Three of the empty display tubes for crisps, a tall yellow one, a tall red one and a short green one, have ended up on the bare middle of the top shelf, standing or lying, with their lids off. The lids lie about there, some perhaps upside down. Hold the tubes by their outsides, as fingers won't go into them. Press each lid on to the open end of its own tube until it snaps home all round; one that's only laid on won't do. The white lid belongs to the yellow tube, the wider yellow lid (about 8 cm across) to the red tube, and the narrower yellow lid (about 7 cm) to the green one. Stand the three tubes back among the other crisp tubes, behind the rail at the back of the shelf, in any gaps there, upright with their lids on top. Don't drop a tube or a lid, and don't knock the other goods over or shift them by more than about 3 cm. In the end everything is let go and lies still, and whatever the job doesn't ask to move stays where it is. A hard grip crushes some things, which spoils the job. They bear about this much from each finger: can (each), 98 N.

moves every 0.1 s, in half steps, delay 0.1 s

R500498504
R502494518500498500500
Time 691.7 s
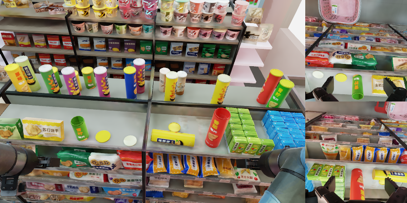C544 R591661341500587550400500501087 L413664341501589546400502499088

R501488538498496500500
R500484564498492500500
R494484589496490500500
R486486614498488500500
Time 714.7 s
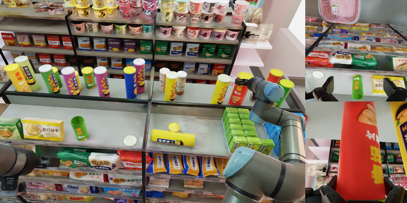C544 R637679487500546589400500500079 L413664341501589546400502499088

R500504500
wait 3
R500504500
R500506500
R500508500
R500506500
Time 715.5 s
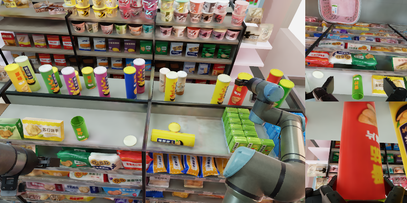C544 R637680487500546589400500500079 L413664341501589546400502499088

R500506500
R500504500
R500506500
R500504500
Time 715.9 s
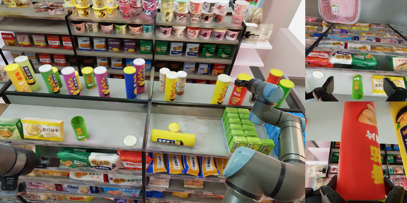C544 R637682487500546589400500500079 L413664341501589546400502499088

R500504500
hold
hold
hold
R500502500500498500514
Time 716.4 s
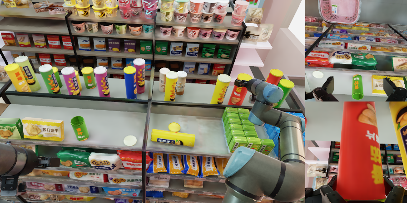C544 R637682487500546589400500500079 L413664341501589546400502499088

R500502500500498500508
R500502500500500500508
R500502500500500500506
hold
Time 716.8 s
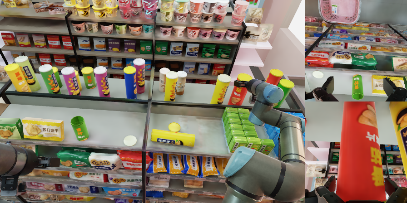C544 R637682487500546589400500500087 L413664341501589546400502499088

R498496500
R502496500
R502496500
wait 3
R500480480
R498446432
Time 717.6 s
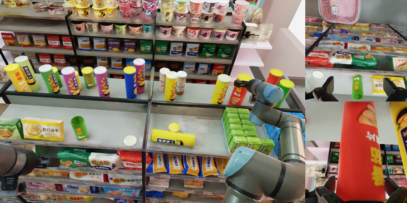C544 R637682487499546589400500499087 L413664341501589546400502499088

R494416386
R492420390
R495454440
R498486482
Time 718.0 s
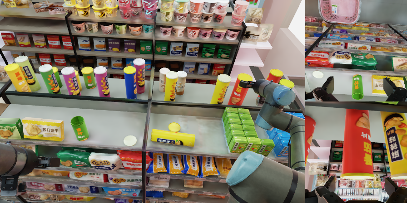C544 R637670471499546589400500499087 L413664341501589546400502499088

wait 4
L503498506
L512492521
L526484546500504500500
L544476572
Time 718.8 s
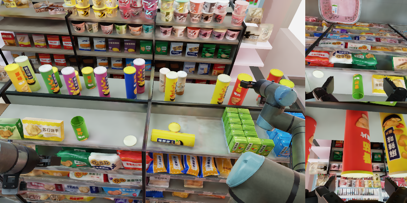C544 R637669469499546589400500499087 L415663345501589546400502499088

L561474597498508500500
L579474620498508500500
L596480640496510500500
L616488655498510500500
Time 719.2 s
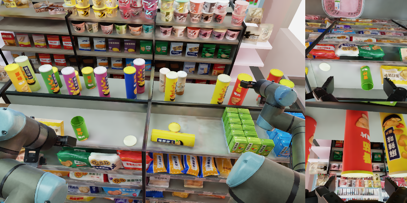C544 R637669469499546589400500499087 L428659365503589545400502504088

L631502667496510500500
L648518676498510502500
L664536678496512502500
L680558675496512502500
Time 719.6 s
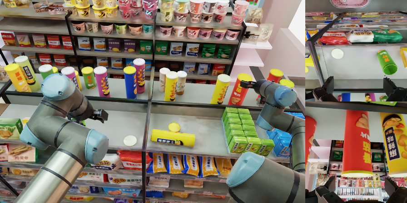C544 R637669469499546589400500499087 L453661395505590543401501510088

L689578668496512500500
L696600658498512500500
L697618643498512500500
L694630626496512502500
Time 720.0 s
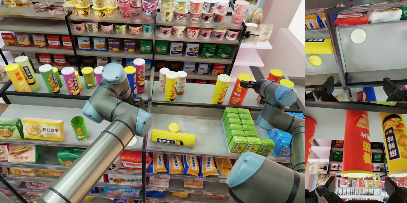C544 R637669469499546589400500499087 L483674421508591541401501517088

L688642608496510502500
L676646587496510502500
L663644568498510500500
L643636552498510500500
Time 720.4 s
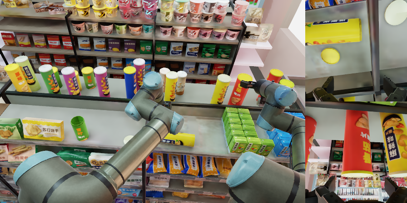C544 R637669469499546589400500499087 L516699440510592539403500524088

L622626538498508500500
L597606526
L572582516500504502500
L545550508
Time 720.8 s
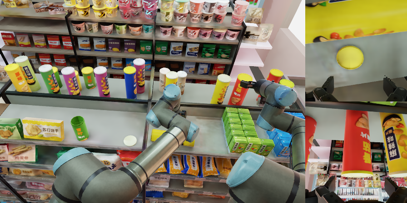C544 R637669469499546589400500499087 L539722447511592537404500528088

L520522504
L506506501
hold
hold
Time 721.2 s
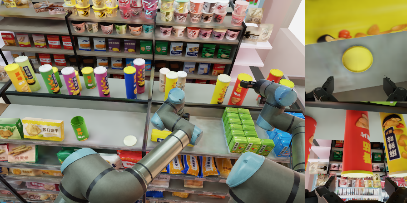C544 R637669469499546589400500499087 L541724447511592537404500529088

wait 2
L502516500
L502546500
L500558500
L498540498
L498514500
